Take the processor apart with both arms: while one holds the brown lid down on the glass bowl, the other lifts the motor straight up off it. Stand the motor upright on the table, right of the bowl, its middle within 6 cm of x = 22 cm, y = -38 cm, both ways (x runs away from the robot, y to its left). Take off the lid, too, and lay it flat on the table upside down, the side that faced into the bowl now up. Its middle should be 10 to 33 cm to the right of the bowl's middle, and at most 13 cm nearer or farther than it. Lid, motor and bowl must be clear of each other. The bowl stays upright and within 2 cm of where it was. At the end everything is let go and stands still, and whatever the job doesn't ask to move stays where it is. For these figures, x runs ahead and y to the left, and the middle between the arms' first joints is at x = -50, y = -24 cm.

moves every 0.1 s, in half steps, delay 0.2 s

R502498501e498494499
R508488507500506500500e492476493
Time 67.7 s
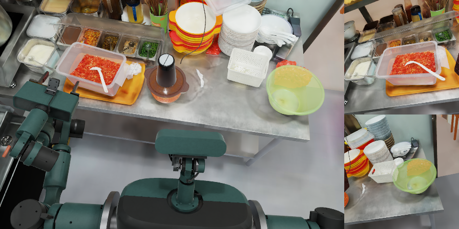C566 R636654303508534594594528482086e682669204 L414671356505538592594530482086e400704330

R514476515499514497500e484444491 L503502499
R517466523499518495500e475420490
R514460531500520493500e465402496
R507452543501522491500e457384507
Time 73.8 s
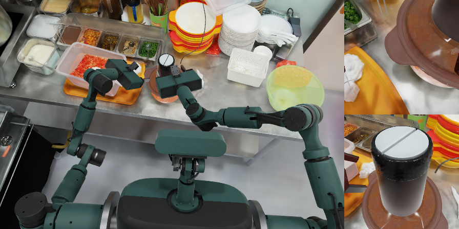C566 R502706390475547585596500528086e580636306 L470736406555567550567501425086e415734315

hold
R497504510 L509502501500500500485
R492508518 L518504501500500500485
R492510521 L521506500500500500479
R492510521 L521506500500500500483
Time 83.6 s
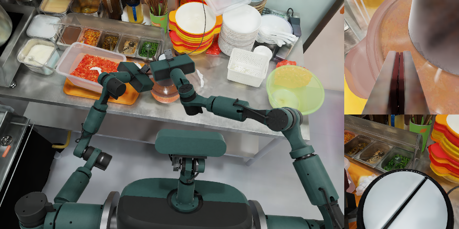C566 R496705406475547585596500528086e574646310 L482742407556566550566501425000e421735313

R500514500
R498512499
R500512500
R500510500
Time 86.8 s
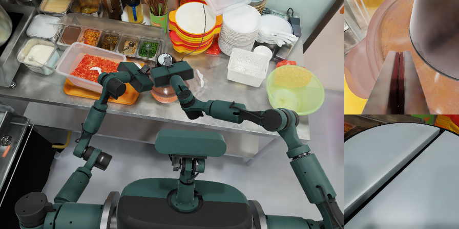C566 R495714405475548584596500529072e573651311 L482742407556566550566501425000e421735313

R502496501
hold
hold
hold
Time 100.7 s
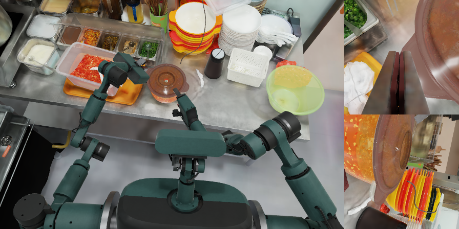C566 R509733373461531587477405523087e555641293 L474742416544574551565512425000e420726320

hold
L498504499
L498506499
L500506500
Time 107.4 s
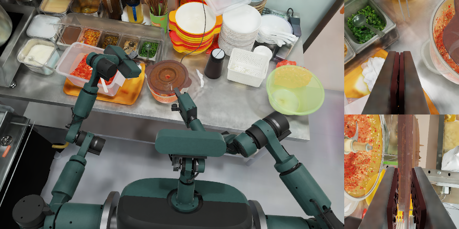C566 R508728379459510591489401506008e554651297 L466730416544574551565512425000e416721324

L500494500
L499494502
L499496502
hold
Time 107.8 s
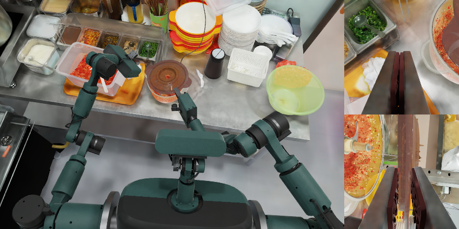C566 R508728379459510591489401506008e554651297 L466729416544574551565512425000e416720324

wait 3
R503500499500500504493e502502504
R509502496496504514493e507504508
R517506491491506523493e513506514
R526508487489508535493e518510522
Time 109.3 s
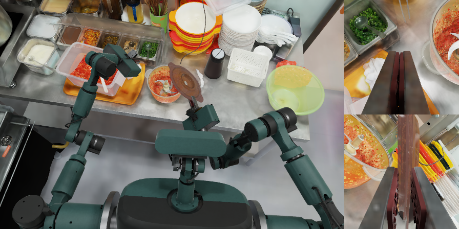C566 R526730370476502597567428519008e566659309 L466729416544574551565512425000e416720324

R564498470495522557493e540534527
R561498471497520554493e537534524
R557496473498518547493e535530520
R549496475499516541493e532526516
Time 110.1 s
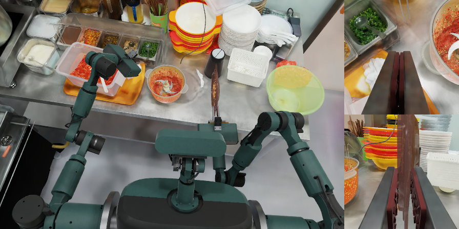C566 R549729359502500600600496498008e580671319 L466729416544574551565512425000e416720324

R503500499
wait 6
R498502499500500504493e502506501
R493512500499498518493e509520505
R488524500499498534493e518538508
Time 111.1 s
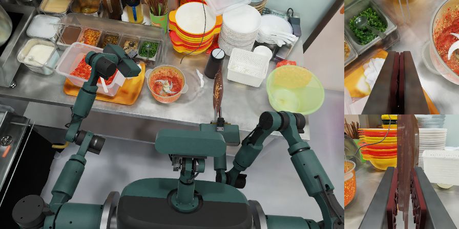C566 R551729358505500600600501495008e582673319 L466729416544574551565512425000e416720324

R487534499499500550493e526558511
R487542499499500562493e535572511
R493546500497502570493e544582507
R502550501498504575493e550590501
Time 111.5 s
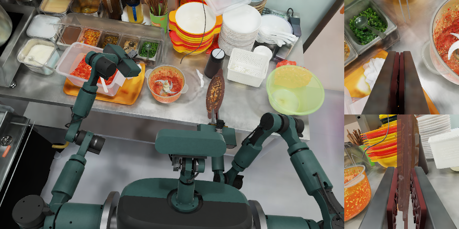C566 R548734358503503600595531496008e586682321 L466729416544574551565512425000e416720324

R512552500503508575493e550600494
R521556496504510574493e548602484
R530556492506512573493e548598477
R540554491509512565493e547592471
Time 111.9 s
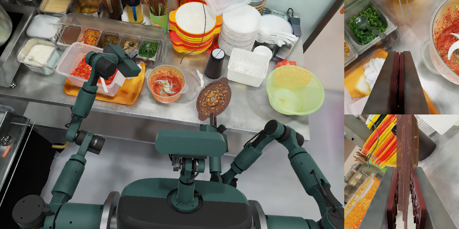C566 R549745358505504600562578494008e596701320 L466729416544574551565512425000e416720324

R542552487509510556493e547582467
R540546486509510549493e541572466
R536538486508510539493e532558468
R529528486506506526493e523540476
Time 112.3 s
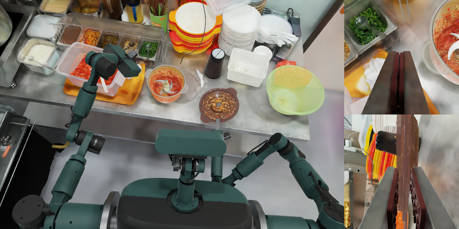C566 R557756356512502599518598496008e606719315 L466729416544574551565512425000e416720324

R517516491503504515493e515522486
R506506497e506510494
hold
hold
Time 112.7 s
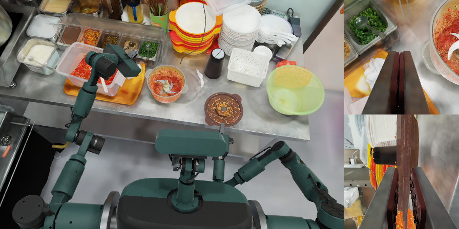C566 R562760354516501599500600499008e610727310 L466729416544574551565512425000e416720324

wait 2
R502506501
R500514500
R500512500
R500510500
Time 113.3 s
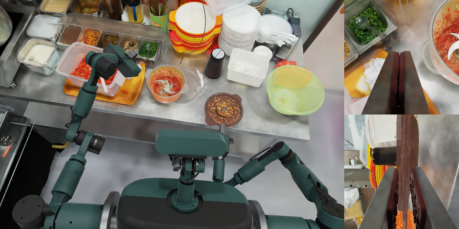C566 R562761354516501599500600499008e610728310 L466729416544574551565512425000e416720324

R500512500
R501512498
R499510497
R498508499
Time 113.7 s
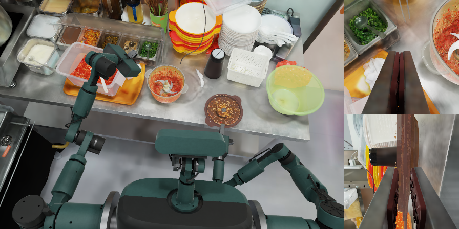C566 R562764354516501599500600499008e610729309 L466729416544574551565512425000e416720324

R500506500
R500506500
R500508500
R500506500
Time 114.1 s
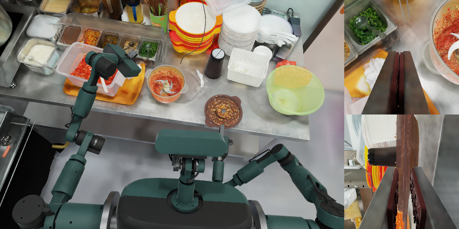C566 R562766354517501599500600499008e610730308 L466729416544574551565512425000e416720324

R500506500
R500504500
R498504499
R498506499
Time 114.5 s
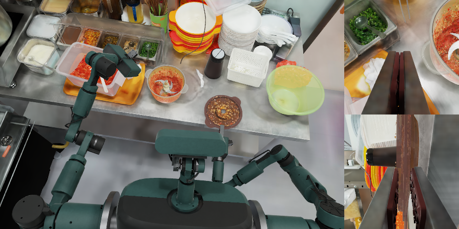C566 R562767354517501599500600499008e610731308 L466729416544574551565512425000e416720324

R500506500
R500506500
R500506500
R500506500
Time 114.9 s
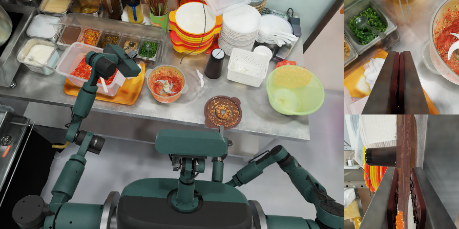C566 R562768354517501599500600499008e610731307 L466729416544574551565512425000e416720324

R500504500
R498502499500500500521
R498500499500500500521
R500500500500500500511
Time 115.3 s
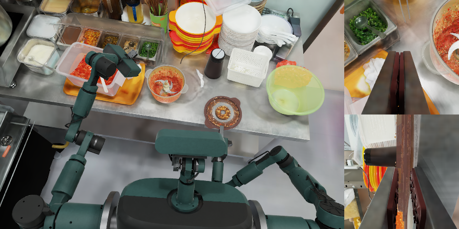C566 R562769354517501599500600499013e609732307 L466729416544574551565512425000e416720324

hold
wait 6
R497500489
R497500477
R497500485
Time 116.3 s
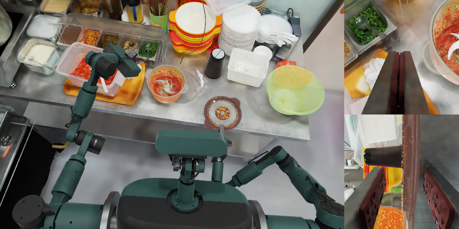C566 R562769353517500599500600500028e609732307 L466729416544574551565512425000e416720324

R496500484
R496498475
R498500483
R499494497487498502500
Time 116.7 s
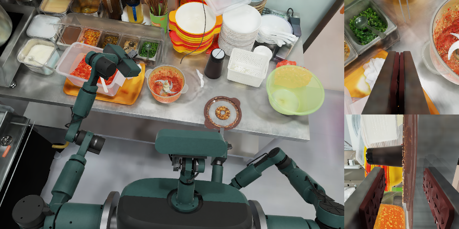C566 R562769349517500599500600500028e608733306 L466729416544574551565512425000e416720324

R500486500475500504500
R500482507474500506500
R502484513476500505500
R504490516487500502500
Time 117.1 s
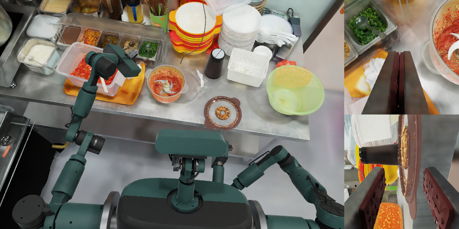C566 R561767348516512598498599488028e610731307 L466729416544574551565512425000e416720324

R504498516
R504500514
R502500513
R502500513
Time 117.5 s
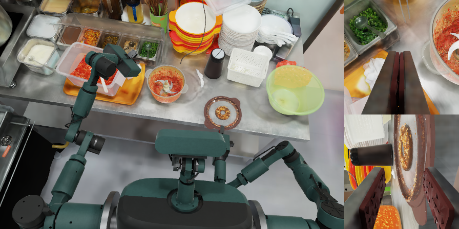C566 R561765351515521597496598480028e614727310 L466729416544574551565512425000e416720324

R502500513
R503500511
R501500510
R501500510
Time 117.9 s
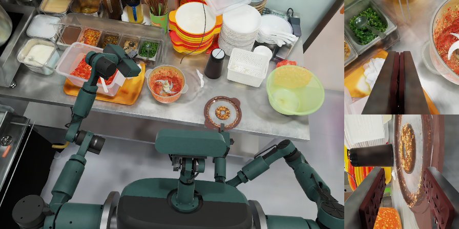C566 R562765353515521597496598480028e615726311 L466729416544574551565512425000e416720324

R502500508
R501500505
R501500505
R500500507
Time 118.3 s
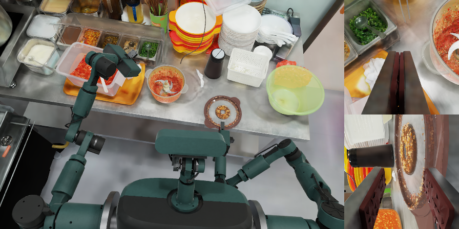C566 R562765355515521597496598480028e615725311 L466729416544574551565512425000e416720324

R501500505
R501500505
R501500505
R501500505
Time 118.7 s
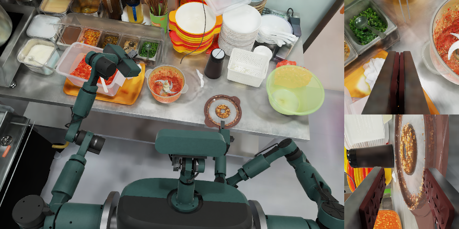C566 R562765356515521597496598480028e615724312 L466729416544574551565512425000e416720324

R501500505
R501500505
R500500507
R500500507
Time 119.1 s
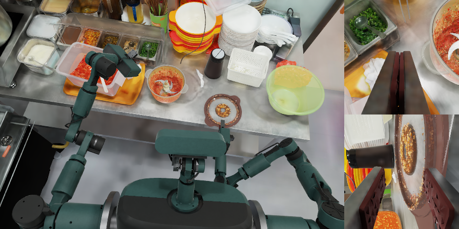C566 R562765357515521597496598480028e616724312 L466729416544574551565512425000e416720324

R501500505
hold
hold
hold
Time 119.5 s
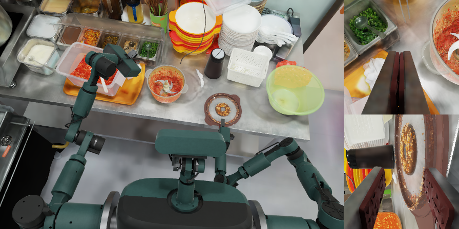C566 R563765358515521597497598480028e616723312 L466729416544574551565512425000e416720324

hold
R498490492 L499492497500500500522
R498482483 L496486495500500500522
R498486487 L497488498500500500511
R497486489500500500514 L497488498500500500521
R499480486500500500514 L496484495500500500521
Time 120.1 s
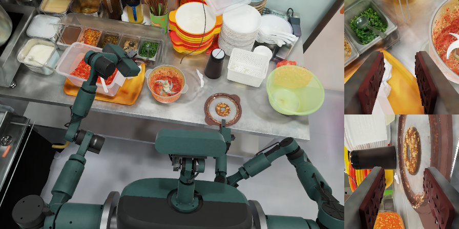C566 R563763357516521597496598480028e616723312 L466727415544574551565512425023e416720324

R500484488 L497488498500500500508
R497482489500500500524 L497490498500500500522
R497478489500500500524 L496486495500500500522
R498482492500500500509 L497488498500500500507
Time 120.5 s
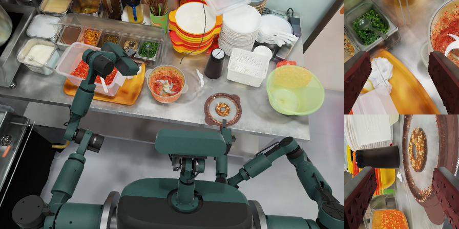C566 R563760354516521597496598480049e616722313 L465724415544574551565512425051e415718325

R498482492500500500521 L497488498500500500521
R497478489500500500521 L496484495500500500521
R498484492500500500507 L497488498500500500508
R499496497
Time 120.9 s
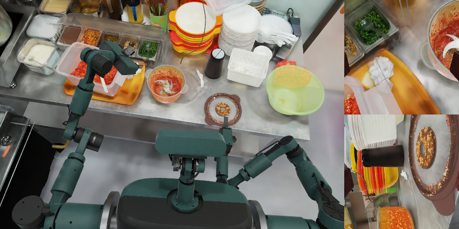C566 R562755352516521597496598480083e615721313 L464722414544574550565512425083e415717326

hold
hold
hold
hold
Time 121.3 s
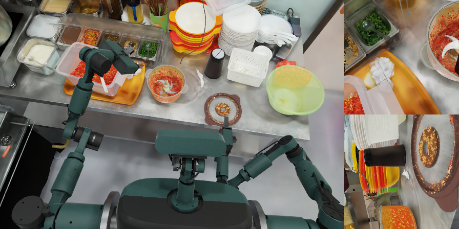C566 R562754352516521597496598480086e614721313 L464720414544574551565512425086e415717326

hold
hold
hold
hold
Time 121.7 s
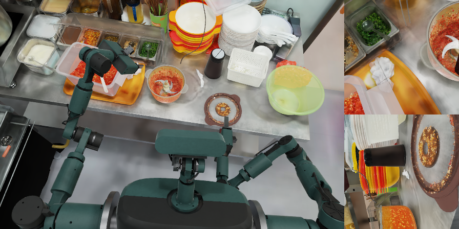C566 R562754352516521597496598480086e614721313 L464720414544574551565512425086e415717326

hold
hold
hold
hold
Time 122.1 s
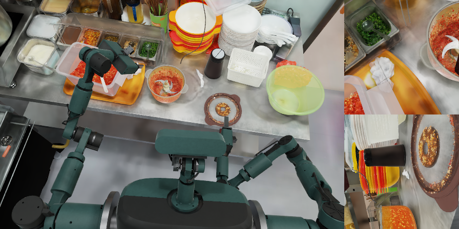C566 R562754352516521597496598480086e614721313 L464720414544574551565512425086e415717326

hold
hold
hold
hold
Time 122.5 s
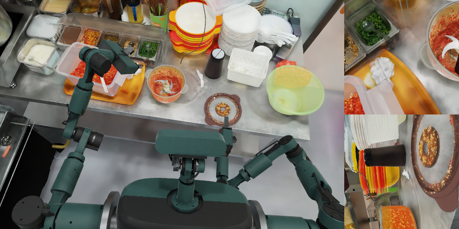C566 R562754352516521597496598480086e614721313 L464720414544574551565512425086e415717326

done
